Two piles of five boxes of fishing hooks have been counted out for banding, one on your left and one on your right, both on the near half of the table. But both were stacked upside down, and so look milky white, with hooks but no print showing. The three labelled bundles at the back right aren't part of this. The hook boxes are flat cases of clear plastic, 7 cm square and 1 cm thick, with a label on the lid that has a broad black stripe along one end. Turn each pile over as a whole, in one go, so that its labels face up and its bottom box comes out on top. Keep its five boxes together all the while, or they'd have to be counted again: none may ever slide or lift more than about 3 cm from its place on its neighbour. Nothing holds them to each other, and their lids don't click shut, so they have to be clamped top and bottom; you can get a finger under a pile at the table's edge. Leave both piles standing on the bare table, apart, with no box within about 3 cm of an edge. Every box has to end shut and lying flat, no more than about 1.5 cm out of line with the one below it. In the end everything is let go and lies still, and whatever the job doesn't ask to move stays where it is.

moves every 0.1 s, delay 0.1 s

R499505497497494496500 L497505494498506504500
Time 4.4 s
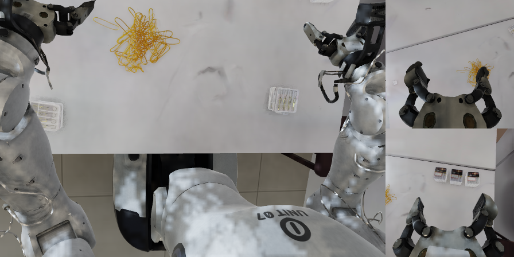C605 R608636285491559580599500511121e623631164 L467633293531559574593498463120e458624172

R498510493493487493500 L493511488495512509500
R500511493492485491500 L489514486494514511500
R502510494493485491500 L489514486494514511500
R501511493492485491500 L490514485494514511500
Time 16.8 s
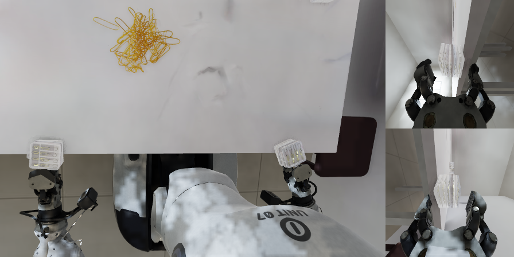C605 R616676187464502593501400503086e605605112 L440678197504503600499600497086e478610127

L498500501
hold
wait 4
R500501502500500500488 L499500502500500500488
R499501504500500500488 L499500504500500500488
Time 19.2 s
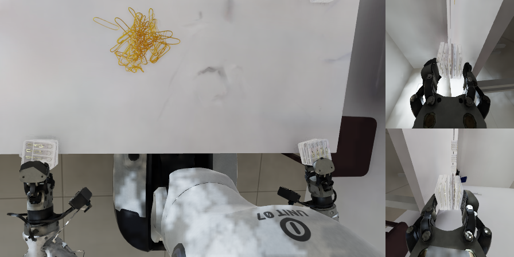C605 R632666193484515598500401516058e597596107 L438669202503516599500599484057e485603121

R533487507495511498490 L495483511493500502490
R535487507494512498490 L494483512493500501490
R533487506494512498490 L494483511493500501490
R518491504498512520490e510486492 L497489506495495480490
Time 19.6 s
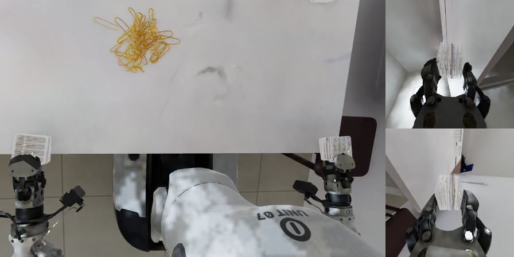C605 R648661196504525597503403524058e595593106 L435663207503528596499596472057e486597116

R505496501503513542490e520484489 L499494502496489458490e483484490
R496501500503511550490 L502499500496488450490e480485491
R496501500503512551490 L503501499496488450490
R497499500504513550490 L503500500496487450490
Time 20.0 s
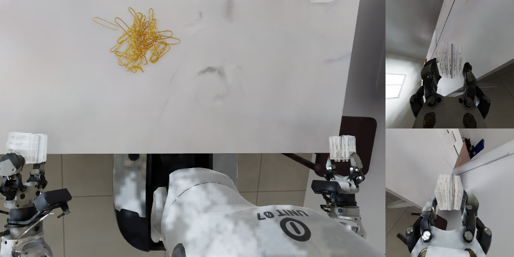C605 R650660197507526596569429514058e600589103 L435661207504529596565572476057e482593114

R498499500504513549490 L501500500496487450490
R498500501504512549490e512493496 L501499500497488451490e493497499
R498500501504512549490e512493496 L500499500497487451490e493497499
R497502499503512550490 L501501499496488450490
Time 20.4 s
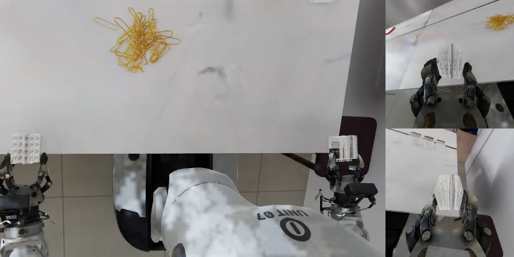C605 R650659197507526596600495494058e603587103 L435660208506527596600506492057e481592113

R498501499503513550490 L501500500496488450490
R498500500504512550490 L500499501497487451490e472482494
R496500501504512551490e548474494 L501499501497486448490e449467492
R495502500504512554490e564466496 L504504497494487442490e434459497
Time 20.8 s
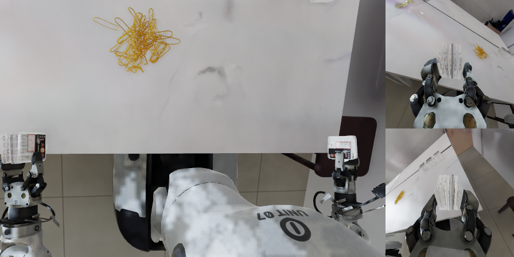C605 R652659197508526596582553479058e608585102 L433659209506524597587451507057e476590112

R492504498503512558490e571465503 L506505495493486436490e429457505
R492504497503513562490e572467512 L506506495493485431490e425458514
R492504497504514565490e573471520 L506506495492483426490e426461522
R483512490506507546490e541496514 L508515486498489443490e455488518
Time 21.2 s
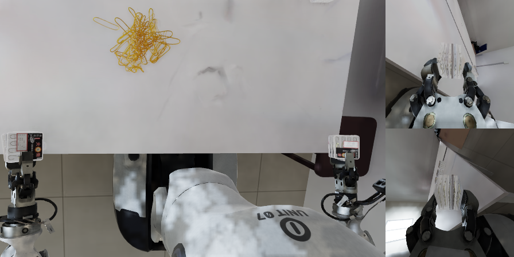C605 R652659197506526596530592473058e627577103 L433659209505522598543412517057e460581112

R474520483509501528490e509520508 L511523478504493460490e483513514
R475521483508497509490 L509524476506496477490e514531506
R481517488508497501490 L507522482507499494490
R486512491508498500490 L502514489508498499490
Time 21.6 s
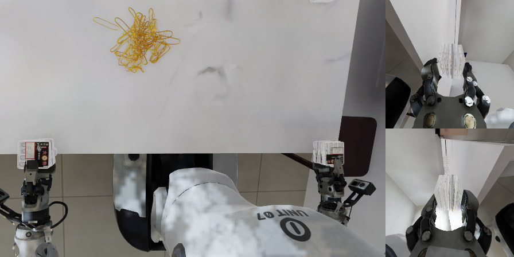C605 R642667191498517599498599483058e626584106 L438667201508512599501401512057e458587116

R490511493507500499490 L499512492507497500490
R492508495506499499490e458531509 L498509494506498500490e535532510
R494506496505499499490 L497507496505498500490
R498504498503501499490 L496503498503498501490
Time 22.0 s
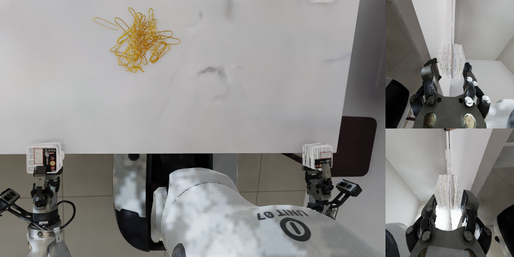C605 R638671188496510599498599490058e611595106 L439671198507505600500400505057e471598118

R498505500502500499490e485514508 L498504500502499501490e512514509
R497505501503499499490e485517510 L499505500503500500490e513516511
R500506501504500499490 L498506502503499500490
R499506501504500499490 L497506502503498500490
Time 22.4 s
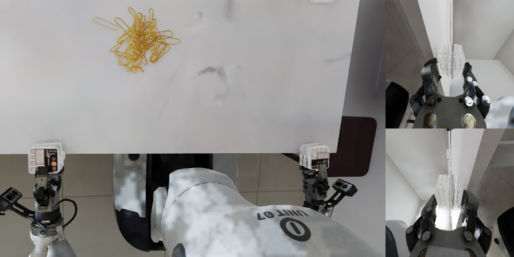C605 R638673187496506600498600494058e605601110 L439673197507501600501400501057e475604122

R498506501 L499506501503499500490
R499506502503500500490 L499506501503499500490
R499503501e495510508 L497503501
L497501501
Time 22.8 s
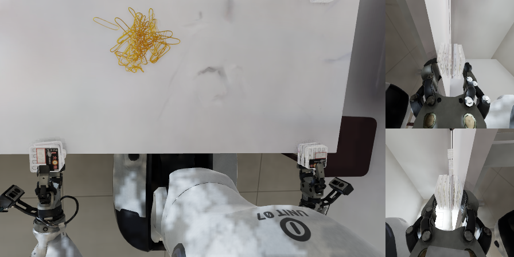C605 R637675187496502600498600498058e603606113 L439675198506498600500400498057e477609126

L498499500
hold
R498500500
hold
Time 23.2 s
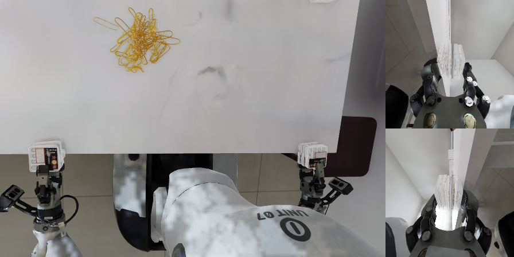C605 R637676187496502600498600498058e602607114 L438676198506498600501400498057e477609127

hold
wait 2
R499502501 L500502501
R499504502 L500504503
R499504503 L500504504
